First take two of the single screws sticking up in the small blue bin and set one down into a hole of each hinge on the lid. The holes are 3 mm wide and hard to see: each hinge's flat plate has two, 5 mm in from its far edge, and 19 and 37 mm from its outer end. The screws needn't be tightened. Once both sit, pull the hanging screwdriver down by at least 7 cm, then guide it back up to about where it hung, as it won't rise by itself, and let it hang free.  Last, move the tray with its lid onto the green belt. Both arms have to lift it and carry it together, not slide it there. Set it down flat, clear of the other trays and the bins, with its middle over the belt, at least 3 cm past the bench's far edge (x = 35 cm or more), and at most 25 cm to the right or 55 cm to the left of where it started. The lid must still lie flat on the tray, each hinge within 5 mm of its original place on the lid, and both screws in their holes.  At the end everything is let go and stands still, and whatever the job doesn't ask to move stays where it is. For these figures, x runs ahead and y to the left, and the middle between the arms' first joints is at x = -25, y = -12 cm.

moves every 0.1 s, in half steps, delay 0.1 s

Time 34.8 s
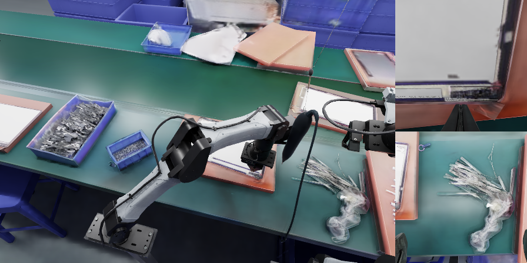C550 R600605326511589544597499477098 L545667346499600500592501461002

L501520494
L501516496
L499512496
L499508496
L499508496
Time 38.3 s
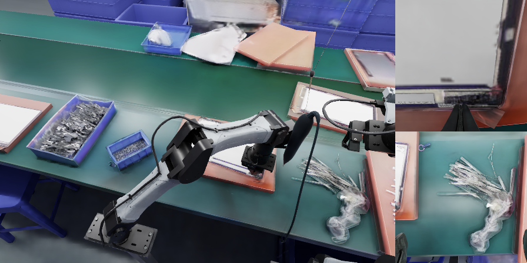C550 R600605326511589544597499477098 L546669344499600500592501461002

L500490500
L502490501
L502490501
L502492501
L502496500
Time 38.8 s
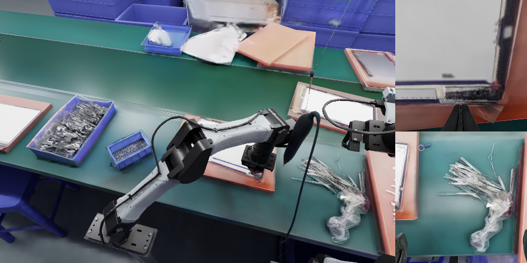C550 R600605326511589544597499477098 L546668344499600500592501461002

hold
L500504500
L498508500
L498508500
L498508500
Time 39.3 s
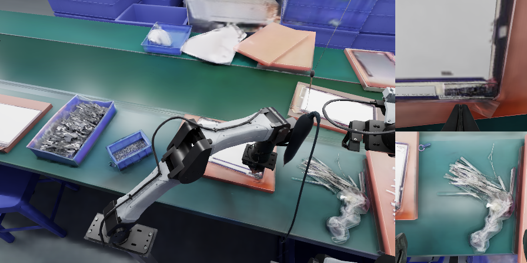C550 R600605326511589544597499477098 L546667344499600500592501461002

L498504500
L498504500
L498504500
L498504500
L494504510
L491504514
L491504514
L493504512
L494506512
L497508507
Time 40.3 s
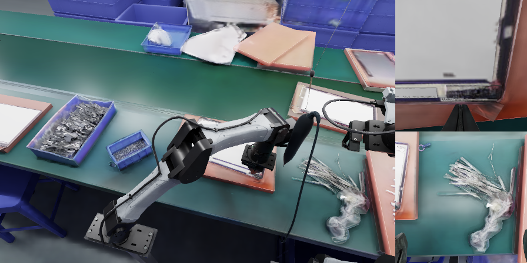C550 R600605326511589544597499477098 L545668344498600500592501461002

L500510502
L500508502
L502504500
L506500499
L505500497
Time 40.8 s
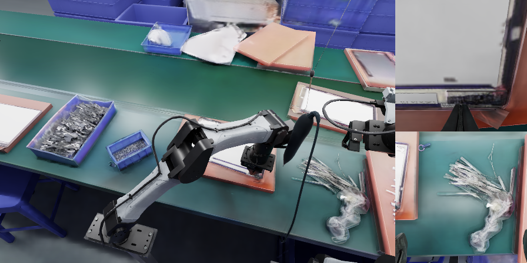C550 R600605326511589544597499477098 L545670344498600499592502461002

L504498499
hold
hold
hold
hold
L501500498
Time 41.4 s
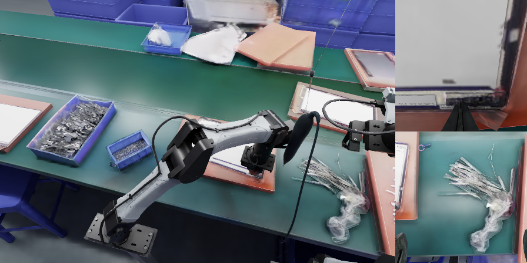C550 R600605326511589544597499477098 L545670344498600500592501461002

L503502497
L503502497
L503502497
L501502498
L501502498
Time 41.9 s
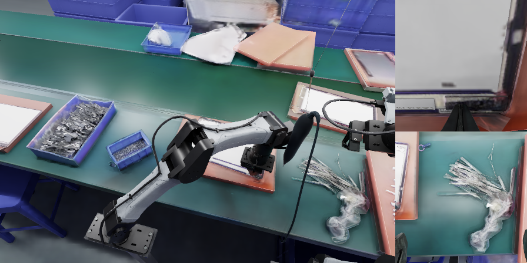C550 R600605326511589544597499477098 L545672344498600499592501461002

hold
L501502498
L499502496
L499502496
L499502496
L499502496
L499502496
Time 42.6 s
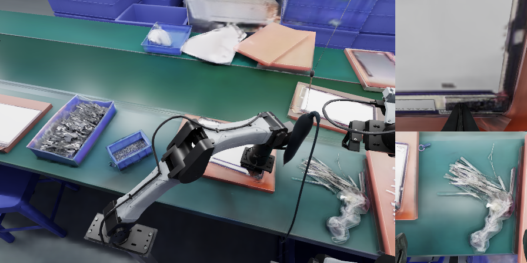C550 R600605326511589544597499477098 L545672344498600499592501461002

L499502496
L499502496
L499502496
L499502496
hold
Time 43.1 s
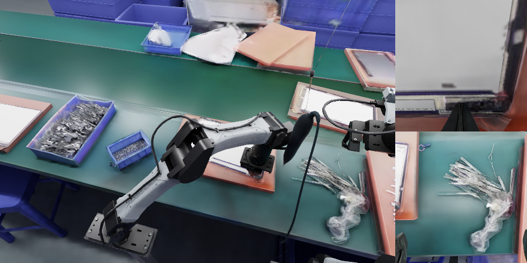C550 R600605326511589544597499477098 L545672344499600500592501461002

hold
hold
hold
hold
hold
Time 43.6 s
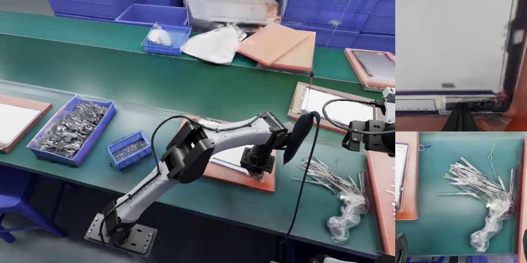C550 R600605326511589544597499477098 L545672344498600501592502461002

L502498500
L502494500
L502488501
L504482501
L502476501
L502472501
L503476505
L504480507
L504484509
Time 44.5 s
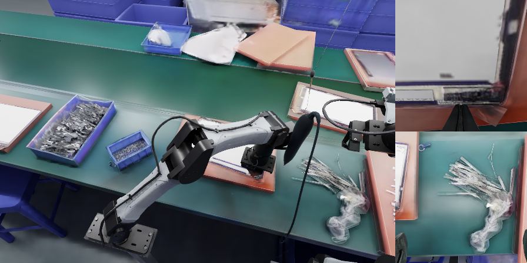C550 R600605326511589544597499477098 L545670343498600499592502461002

L504486509
L504486509
L506486509
L504488509
L502494508
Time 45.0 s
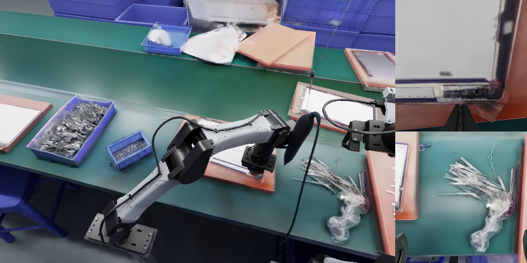C550 R600605326511589544597499477098 L546668343499600500592501461002

L497500505
L499502502
hold
hold
hold
hold
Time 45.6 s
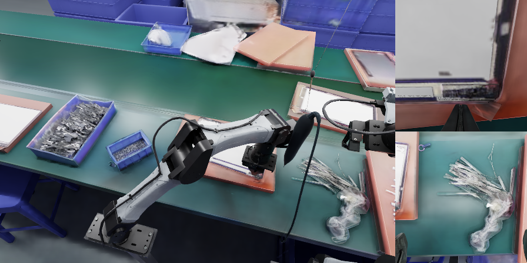C550 R600605326511589544597499477098 L546668344499600499592501461002

hold
L496500511
L492502516
L490504521
L490504521
L492506516
L494506510
L498508500
L499508494
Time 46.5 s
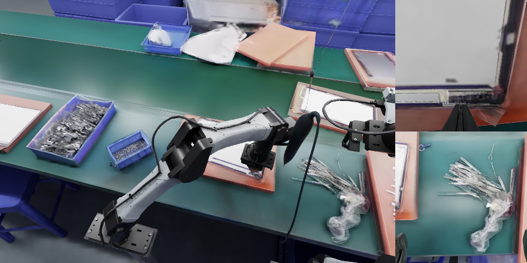C550 R600605326511589544597499477098 L546669346499600500592501461002

L500510492
L502510489
L500508492
L500508492
L500506492
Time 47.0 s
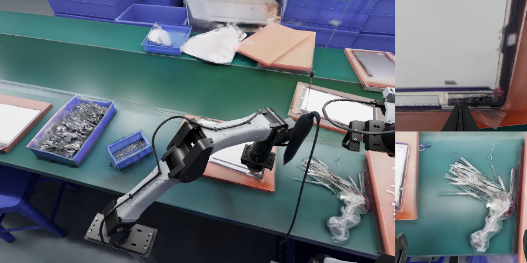C550 R600605326511589544597499477098 L546669345499600500592501461002

L501504494
L499504494
L499504494
L499504494
hold
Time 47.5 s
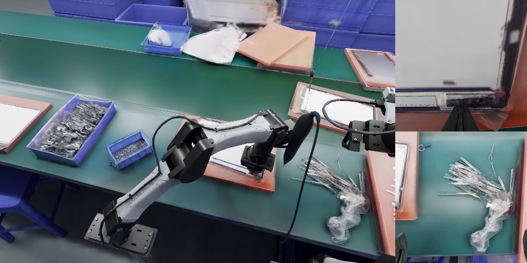C550 R600605326511589544597499477098 L545671344498600499592501461002

L502494501
L500492502
L500492502
L500492502
L500490502
L500490502
L500490502
L500492500
L502494500
L502496500
L502500500
L502504500
